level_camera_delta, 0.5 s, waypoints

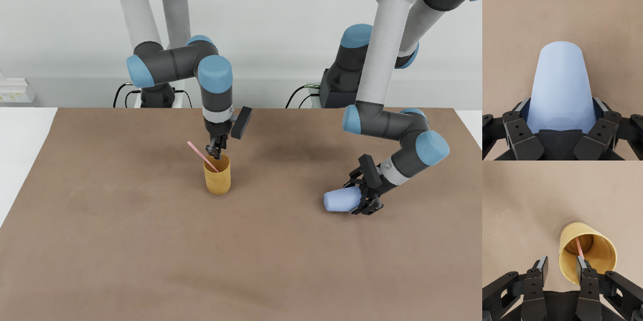R -53 724 561, 0 100 1, -34 0 -94, 36. L 343 832 454, -45 89 -3, -7 0 100, 72. Camera 870, 1 81 58, 100 -1 0

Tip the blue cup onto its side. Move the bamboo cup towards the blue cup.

R484463491503492514512 L502503501500500496513
